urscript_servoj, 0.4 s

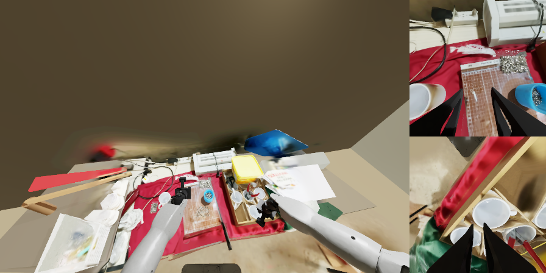R joints -12 -52 54 90 51 12 58, 398 -313 136, 2 1 -100, 67 75 2, 17. L joints -4 20 -22 -87 38 32 -24, 538 195 166, 65 -2 -76, 2 -100 4, 49. Torso joints -36. Base. Camera 154 59 1031, 74 0 -67, 0 -100 0
servoj([-0.2150, -0.9118, 0.9351, 1.5686, 0.8919, 0.2007, 1.0152]) # right
rq_move(206) # right
servoj([-0.0716, 0.3506, -0.3893, -1.5250, 0.6666, 0.5521, -0.4180]) # left
rq_move(116) # left
set_torso([-0.036])
set_base([0.000, 0.000, 0.0000])

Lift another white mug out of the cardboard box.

servoj([-0.0097, 0.2341, -0.3934, -1.4656, 0.6695, 0.6107, -0.5396]) # left
rq_move(113) # left
set_base([0.000, 0.000, -0.0006])
